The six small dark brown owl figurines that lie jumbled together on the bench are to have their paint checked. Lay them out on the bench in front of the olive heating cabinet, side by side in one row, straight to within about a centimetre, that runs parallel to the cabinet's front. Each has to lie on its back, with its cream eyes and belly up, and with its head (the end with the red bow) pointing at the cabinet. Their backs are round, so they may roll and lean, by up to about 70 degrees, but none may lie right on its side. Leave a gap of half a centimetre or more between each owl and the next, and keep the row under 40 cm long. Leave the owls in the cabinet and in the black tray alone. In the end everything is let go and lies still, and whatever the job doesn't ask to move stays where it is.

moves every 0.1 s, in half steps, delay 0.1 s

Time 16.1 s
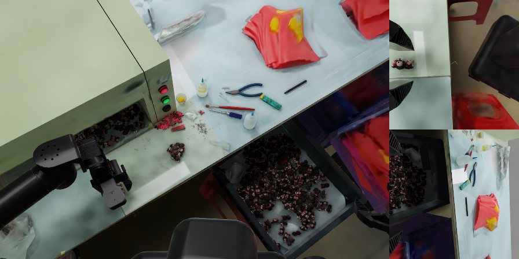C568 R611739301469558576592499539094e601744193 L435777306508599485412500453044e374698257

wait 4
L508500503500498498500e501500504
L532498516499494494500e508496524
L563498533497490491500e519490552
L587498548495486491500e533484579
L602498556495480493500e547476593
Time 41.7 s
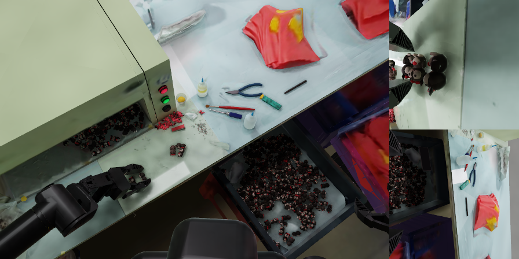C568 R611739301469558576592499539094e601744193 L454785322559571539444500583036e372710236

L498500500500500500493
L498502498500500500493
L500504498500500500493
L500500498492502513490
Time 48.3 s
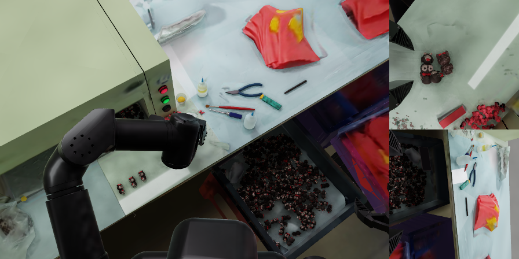C568 R611739301469558576592499539094e601744193 L489784339500600500531500595044e432678306

L500516500
L499510504
L500508502
L500506502
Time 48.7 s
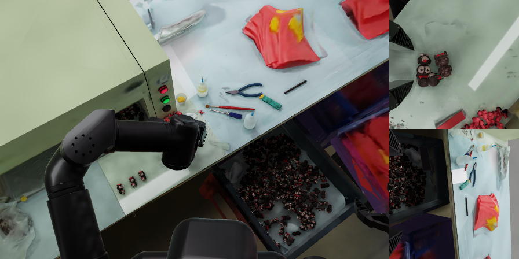C568 R611739301469558576592499539094e601744193 L489787339500600500531500595044e432681306

L495504503
L491502505e486512500
L489502504e484512499
L492504499
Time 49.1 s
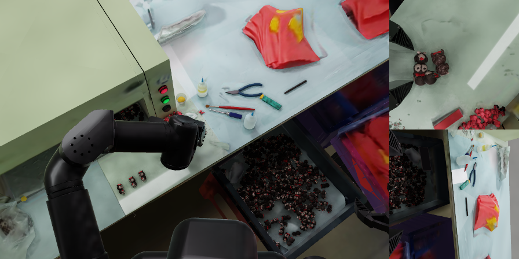C568 R611739301469558576592499539094e601744193 L488787340500600500531500595044e431682306

L494502501
L491500503
L491500503
L491500505
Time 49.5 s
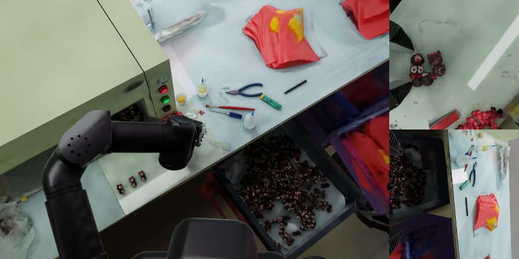C568 R611739301469558576592499539094e601744193 L487788340500600500531500595044e429683306

L491500505
L489500504
L491498505
L491498505
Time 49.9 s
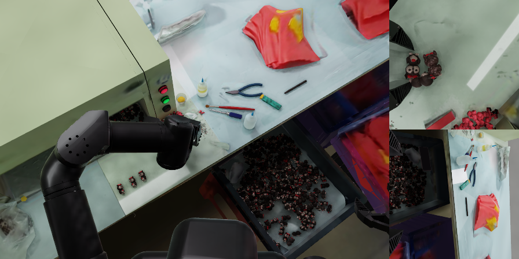C568 R611739301469558576592499539094e601744193 L486788340500600500531500595044e428683306

L491498505
L489500504
L491500503e488508498
L495500503e490508498
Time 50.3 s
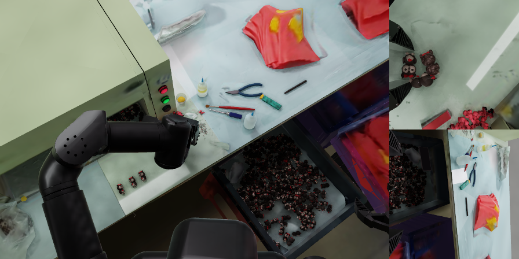C568 R611739301469558576592499539094e601744193 L484788341500600500531500595044e427683306

L500500498
hold
hold
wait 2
L500500500500498500480
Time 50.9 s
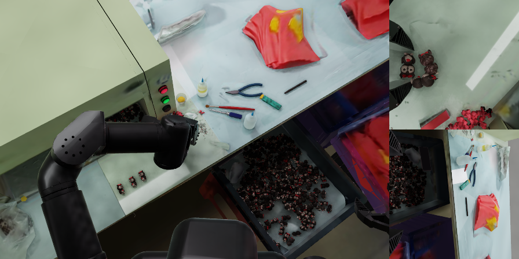C568 R611739301469558576592499539094e601744193 L484788341500600500531500595044e426684306

L500500500500498500480
L500490500500500498484
L500478500500500500493
L500468502500500500493
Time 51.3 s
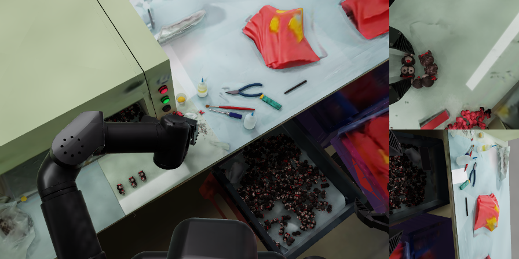C568 R611739301469558576592499539094e601744193 L484786341500600500531500595031e426683305

L502466502500500500493
L500468500
L502478500
L500490502
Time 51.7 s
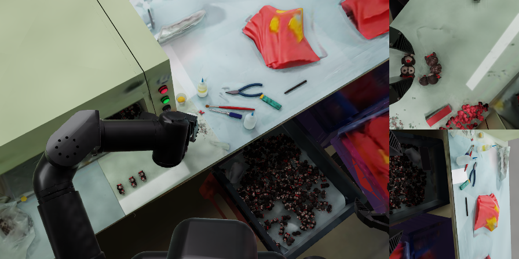C568 R611739301469558576592499539094e601744193 L484781341500600500531500595031e425680305

L500498500
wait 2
L491500494503490496490
L480500486503478492490
L480502484501480492504
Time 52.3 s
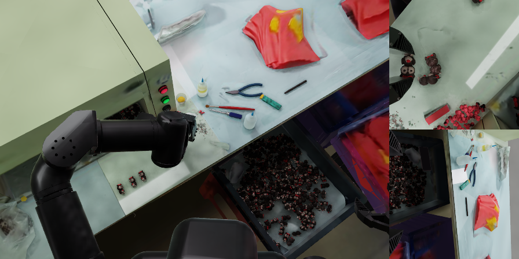C568 R611739301469558576592499539094e601744193 L482780341502600501525498597031e423680304

L485502483501480492500
L481502482502476490490
L484502485501480492490
L484502485499480492504
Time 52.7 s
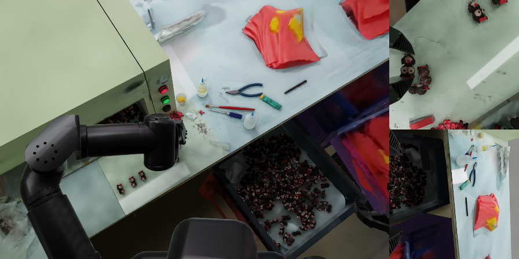C568 R611739301469558576592499539094e601744193 L478780338507600503509496599031e415683301

L483502483500478490500
L480502486501480492490
L482502485499480492490
L483500483499478492504
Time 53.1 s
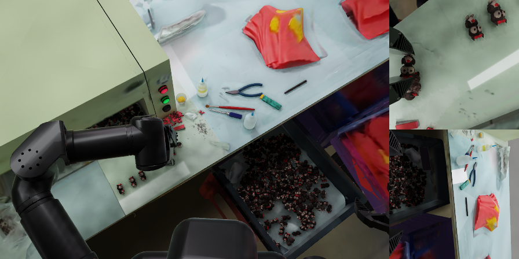C568 R611739301469558576592499539094e601744193 L475780335512599506494495600031e408687299

L482502487499480492500
L484502487499480492490
L478502484498476489490e466506476
L482502487497482491504e471498479
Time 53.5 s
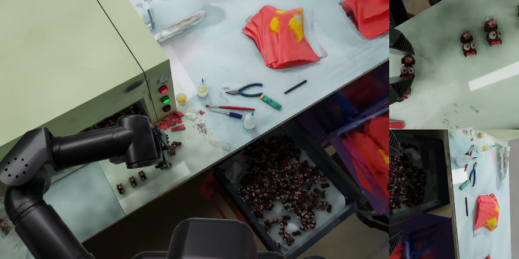C568 R611739301469558576592499539094e601744193 L471780332518598507478497598031e402691295

L477500490499480492500
L480500486500476490490
L482502487499480492490
L482500487497482491504
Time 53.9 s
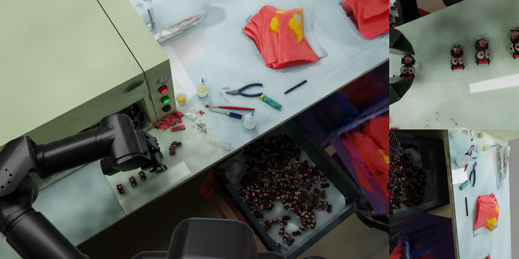C568 R611739301469558576592499539094e601744193 L467780330523597510464499593031e395692289

L480500484496478489500
L480500488497480491490
L488512490499492496490
L489520492500500500504
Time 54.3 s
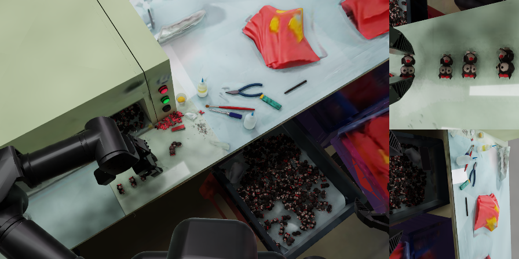C568 R611739301469558576592499539094e601744193 L463780327527596512452503588031e389694284

L494518491
L497518493498500500490
L499520496
L497522495500500500504
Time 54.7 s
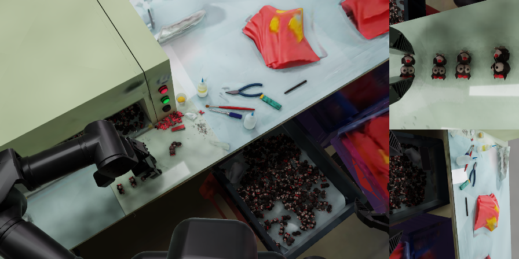C568 R611739301469558576592499539094e601744193 L462783327527596511452503588031e388696283

L498516498
L499512496500500500490
L498506498500500500514
L498504498498500500514e502492502
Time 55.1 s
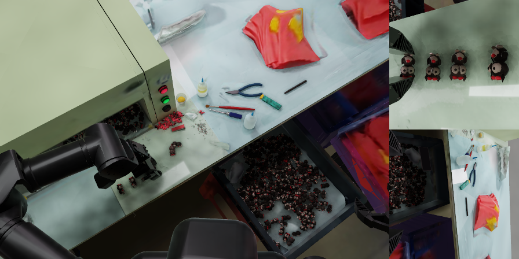C568 R611739301469558576592499539094e601744193 L462786326527595512452503588032e388697282

L500502500500500500511e504492503
L500500502500500502505
hold
hold
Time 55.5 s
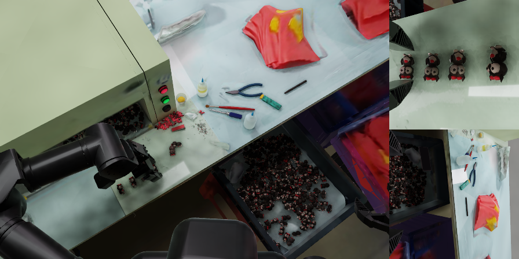C568 R611739301469558576592499539094e601744193 L462786326527596511452503588043e388696282

hold
hold
L500488500
L500476500
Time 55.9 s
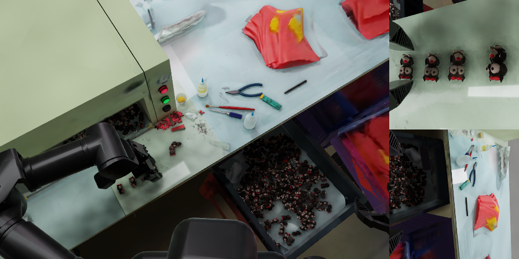C568 R611739301469558576592499539094e601744193 L462786326527596511452503588044e388696283

L500470502
L500470502
L499468504
L499476504
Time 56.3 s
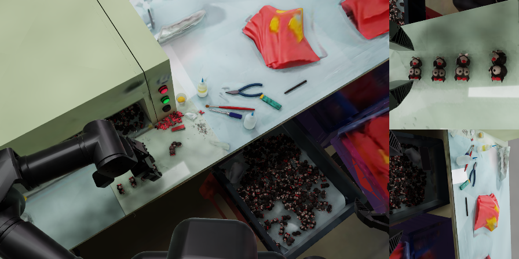C568 R611739301469558576592499539094e601744193 L462781326527596510452504588044e388694282

L499488504
hold
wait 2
L504498503502498498500e498500498
L519500509507496495500e500502500
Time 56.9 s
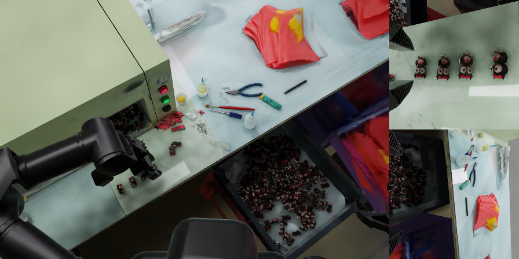C568 R611739301469558576592499539094e601744193 L462779326527596511452503588044e388693282

L539500521510494490500e505506505
L556502528513490486500e508510510
L569500534515486482500e512512514
L572498541518480481500e514514515
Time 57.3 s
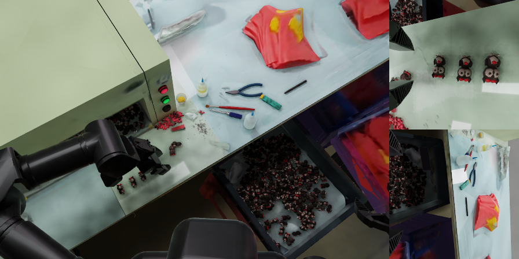C568 R611739301469558576592499539094e601744193 L471778332534591522447499585044e389694283

L571494545518472481500e515518517
L563494546515466482500e517520517
L551494545513460484500e517520517
L535496545511454486500e518522515
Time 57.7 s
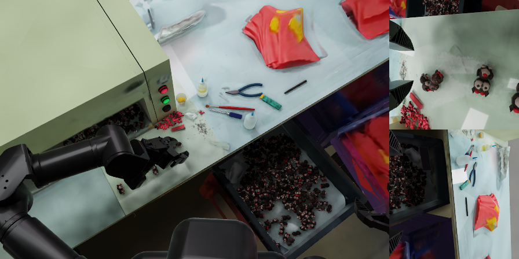C568 R611739301469558576592499539094e601744193 L484775343538582543428497570044e392697286

L515502539506452489500e516522515
L499510530501450492500e516522513
L486516522497450495500e516520513
L478520510494454499500e514518511
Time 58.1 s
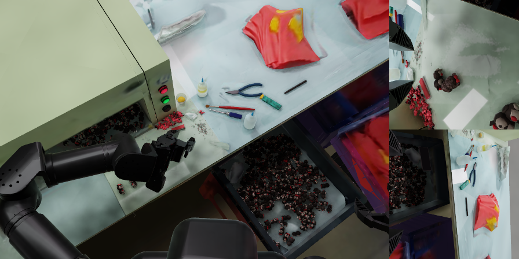C568 R611739301469558576592499539094e601744193 L486774352525577558408500539044e395701289

L471522503494458501500e513516508
L472524497494466501500e509514506
L479520492493476503500e507512505
L489514492493486503500e506508503
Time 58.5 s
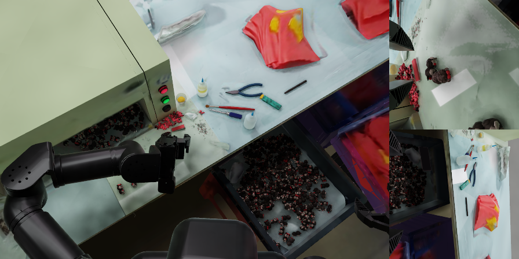C568 R611739301469558576592499539094e601744193 L480778353507580560401500511044e397703291

L499506496498494500500e504504503
hold
hold
hold
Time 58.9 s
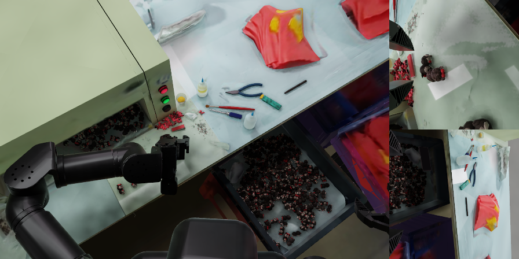C568 R611739301469558576592499539094e601744193 L479779352504581559400500507044e398704291

hold
L498508498500498500500
L498516498500496500500
L499524496
L500526498
